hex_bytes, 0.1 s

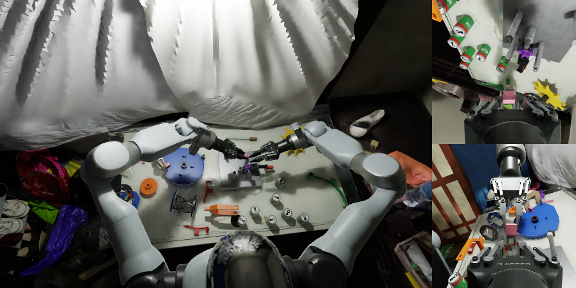R 153 1034 465, -90 36 -24, -12 32 94, 25. L 125 1018 470, 81 57 -10, -11 32 94, 22. Camera 1230, 0 89 46, 100 0 0

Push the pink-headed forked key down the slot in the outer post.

7F77FF7AA800800800C20800800800800800800FFF
